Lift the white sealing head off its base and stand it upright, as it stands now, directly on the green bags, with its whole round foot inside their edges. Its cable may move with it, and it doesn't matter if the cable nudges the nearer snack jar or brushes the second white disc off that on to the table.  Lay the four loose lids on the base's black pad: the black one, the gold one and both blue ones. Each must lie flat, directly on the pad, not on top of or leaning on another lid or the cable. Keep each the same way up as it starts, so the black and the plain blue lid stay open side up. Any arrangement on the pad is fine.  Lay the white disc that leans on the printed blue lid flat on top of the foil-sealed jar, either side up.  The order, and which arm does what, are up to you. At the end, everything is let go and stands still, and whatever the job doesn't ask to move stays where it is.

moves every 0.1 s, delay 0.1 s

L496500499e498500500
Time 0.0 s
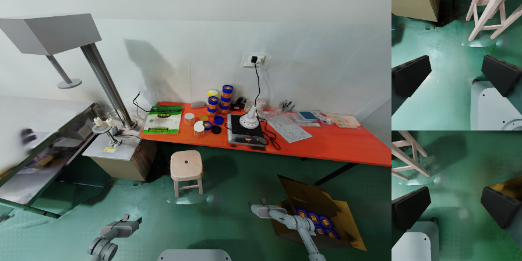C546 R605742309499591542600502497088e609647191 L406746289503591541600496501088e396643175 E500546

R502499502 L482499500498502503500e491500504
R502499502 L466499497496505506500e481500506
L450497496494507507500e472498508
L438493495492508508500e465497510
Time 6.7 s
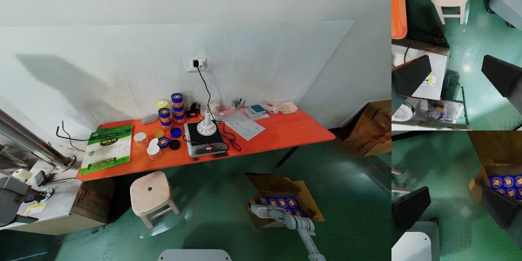C546 R602739312499591542600502497088e606645194 L320668290501600499543499410088e324604204 E500546

B520494480
B520494480
B520494480
B520495479
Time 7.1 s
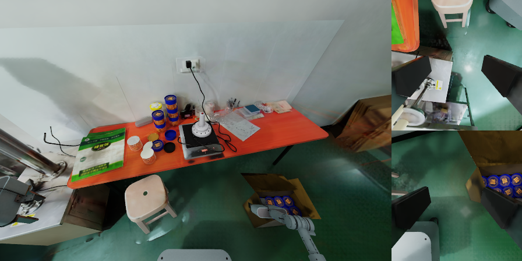C546 R608739306500591542600502497088e612645189 L326669286501600499542499409088e329604201 E500546

B520495480
B520495480
B520495480
B519495480
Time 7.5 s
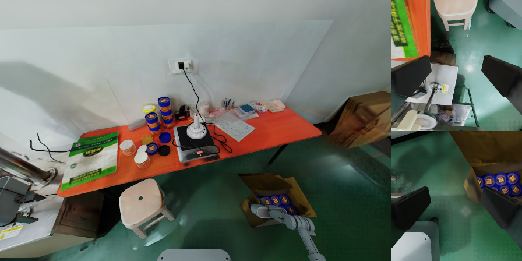C546 R603737309499591542600502497088e607643191 L321667287501600499543499410088e325602201 E500546

B519495480
B519495480
B520494480
B520494480
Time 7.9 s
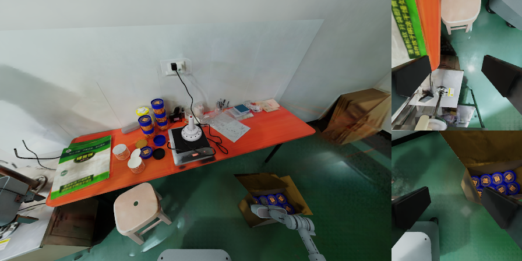C546 R601739307500591542600502496088e605644190 L319668288501600499542499409088e322603202 E500546

B520494480
B520495480
B520495480
B520495480
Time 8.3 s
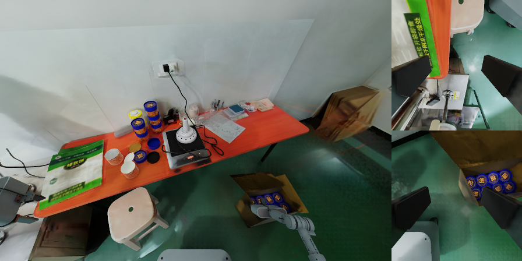C546 R602739308500591542600502497088e606644191 L320668288501600499542499409088e323603202 E500546

B520495480
B520495480
B520495480
B519495480
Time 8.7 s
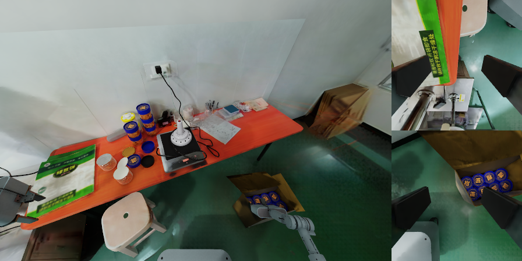C546 R604738308499591542600502497088e608643190 L322667286501600499542499409088e325602201 E500546

B519495479
B519495480
B520495480
B520495480
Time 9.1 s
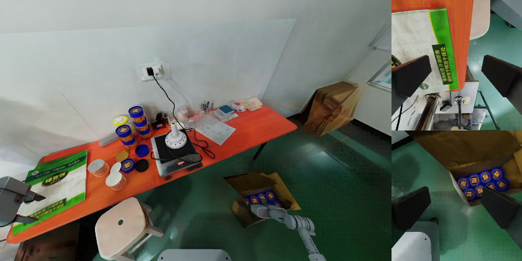C546 R604738309499591542600502498088e609643192 L322667286501600499543499410088e326602201 E500546

B520495480
B520495480
B520495480
B520495480
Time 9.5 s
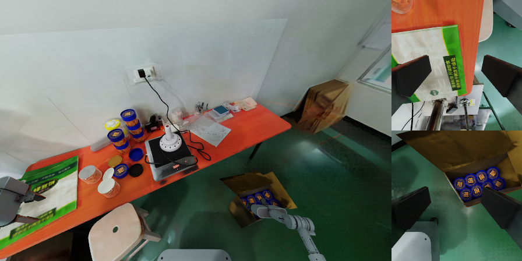C546 R601737306499591542600502498088e606643188 L319666282501600499543499410088e323602196 E500546

B520495480
B520495480
B520495480
B520495480
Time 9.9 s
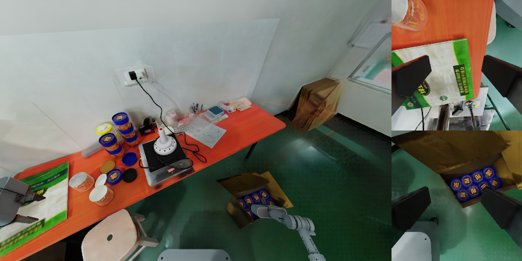C546 R603739308500591542600502497088e606644191 L321668288501600499542499409088e324604202 E500546

B520495480
B520495480
B520495480
B520495480
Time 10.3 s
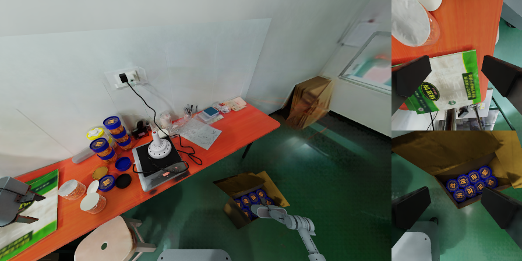C546 R605739305500591542600502495088e607644187 L322668288501600499541499409088e325604202 E500546

B520495480
B520495480
B520495480
B520495480
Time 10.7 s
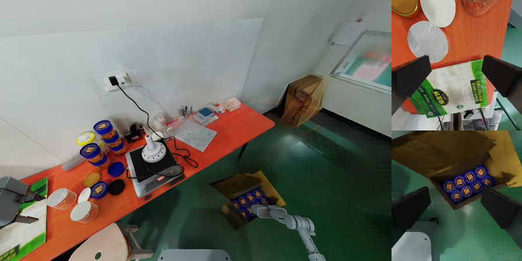C547 R601741304500591542600502496088e605646186 L319670284501600499542499409088e322605199 E500546

B520495480
B520495479
B520495480
B520495480
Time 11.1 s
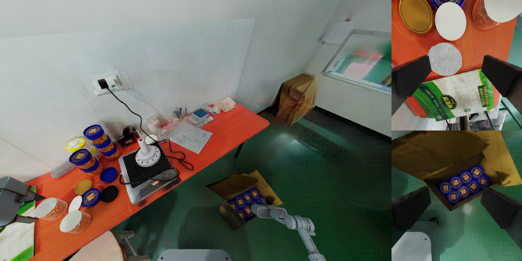C546 R603739308500591542600502496088e606645190 L321668290501600499541499409088e323604204 E500546

B520495480
B519495480
B515496485
B510498490
